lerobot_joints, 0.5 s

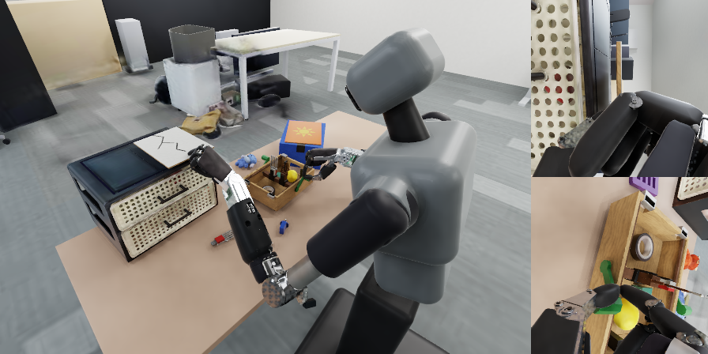R joints -19 -35 27 -128 58 29 30, 319 -103 98, 54 40 -74, 74 18 64, 0, tips 24 38 155, 9 46 145, -2 34 79, -16 33 80, -26 24 71. L joints -44 18 -7 -97 -82 32 4, 521 209 264, 99 14 -1, 1 -1 100, 4, tips -24 36 157, -10 49 145, 2 34 81, 17 33 81, 27 23 72. Camera -56 613 679, 49 -64 -59, -80 -61 0
{"right_j1.pos": -18.7, "right_j2.pos": -35.2, "right_j3.pos": 26.7, "right_j4.pos": -127.7, "right_j5.pos": 57.8, "right_j6.pos": 28.8, "right_j7.pos": 29.9, "right_grip.pos": 0, "right_thumb_x.pos": 23.6, "right_thumb_y.pos": 38.2, "right_thumb_z.pos": 154.7, "right_index_x.pos": 8.7, "right_index_y.pos": 46.4, "right_index_z.pos": 145.3, "right_middle_x.pos": -1.9, "right_middle_y.pos": 34.0, "right_middle_z.pos": 79.4, "right_ring_x.pos": -16.1, "right_ring_y.pos": 33.3, "right_ring_z.pos": 79.9, "right_little_x.pos": -25.7, "right_little_y.pos": 24.3, "right_little_z.pos": 71.3, "left_j1.pos": -43.5, "left_j2.pos": 18.2, "left_j3.pos": -6.6, "left_j4.pos": -96.9, "left_j5.pos": -82.1, "left_j6.pos": 31.9, "left_j7.pos": 4.3, "left_grip.pos": 4, "left_thumb_x.pos": -23.8, "left_thumb_y.pos": 36.0, "left_thumb_z.pos": 156.5, "left_index_x.pos": -10.0, "left_index_y.pos": 48.8, "left_index_z.pos": 144.6, "left_middle_x.pos": 1.6, "left_middle_y.pos": 33.9, "left_middle_z.pos": 81.0, "left_ring_x.pos": 17.0, "left_ring_y.pos": 32.6, "left_ring_z.pos": 80.6, "left_little_x.pos": 26.6, "left_little_y.pos": 23.3, "left_little_z.pos": 71.8}

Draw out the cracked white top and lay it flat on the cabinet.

{"right_j1.pos": -18.7, "right_j2.pos": -35.2, "right_j3.pos": 26.7, "right_j4.pos": -127.7, "right_j5.pos": 57.8, "right_j6.pos": 28.8, "right_j7.pos": 29.9, "right_grip.pos": 0, "right_thumb_x.pos": 23.6, "right_thumb_y.pos": 38.0, "right_thumb_z.pos": 154.8, "right_index_x.pos": 8.7, "right_index_y.pos": 46.2, "right_index_z.pos": 145.2, "right_middle_x.pos": -1.9, "right_middle_y.pos": 34.0, "right_middle_z.pos": 79.4, "right_ring_x.pos": -16.1, "right_ring_y.pos": 33.3, "right_ring_z.pos": 79.9, "right_little_x.pos": -25.7, "right_little_y.pos": 24.3, "right_little_z.pos": 71.2, "left_j1.pos": -42.7, "left_j2.pos": 17.6, "left_j3.pos": -5.9, "left_j4.pos": -97.1, "left_j5.pos": -83.4, "left_j6.pos": 32.8, "left_j7.pos": 5.0, "left_grip.pos": 0, "left_thumb_x.pos": -23.8, "left_thumb_y.pos": 35.9, "left_thumb_z.pos": 156.5, "left_index_x.pos": -10.0, "left_index_y.pos": 48.7, "left_index_z.pos": 144.6, "left_middle_x.pos": 1.6, "left_middle_y.pos": 33.9, "left_middle_z.pos": 80.9, "left_ring_x.pos": 17.0, "left_ring_y.pos": 32.6, "left_ring_z.pos": 80.6, "left_little_x.pos": 26.6, "left_little_y.pos": 23.3, "left_little_z.pos": 71.8}
